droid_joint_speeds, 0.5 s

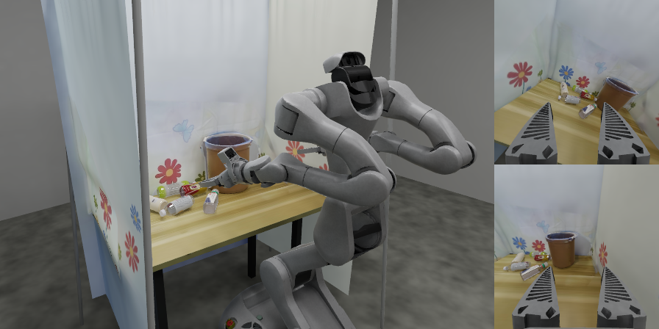R joints -143 4 8 -167 4 -23 8, 225 -253 308, 94 2 -33, 2 -100 0, 119. L joints 141 -18 -10 -168 -18 31 -12, 220 259 301, 94 0 -35, 12 -94 32, 119. Base. Camera -912 913 820, 76 -55 -34, -58 -81 0

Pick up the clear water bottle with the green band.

[0.00, 0.00, 0.00, 0.00, 0.00, 0.00, 0.00, 0.01, 0.00, 0.00, 0.00, 0.00, 0.00, 0.00, 0.00, 0.01, 0.049, 0.004, -0.014]
